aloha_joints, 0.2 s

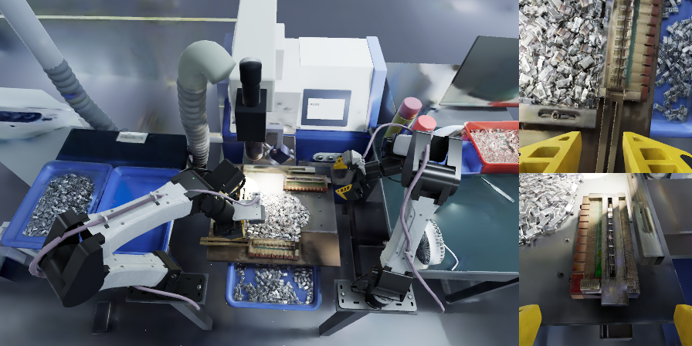R joints -12 125 76 -59 -57 -111, 352 -212 43, 2 86 -51, 100 -2 0, 89. L joints -42 67 44 -49 17 40, 145 87 106, 3 -40 -92, -100 -9 1, 26. Camera -187 22 871, 55 2 -83, 4 -100 0
[-0.734, 1.177, 0.762, -0.857, 0.294, 0.703, 0.28, -0.217, 2.185, 1.334, -1.035, -1.002, -1.940, 0.95]

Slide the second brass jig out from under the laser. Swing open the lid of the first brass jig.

[-0.264, 1.008, 0.618, -1.022, 0.596, 1.271, 0.34, -0.217, 2.185, 1.334, -1.035, -1.002, -1.940, 0.95]
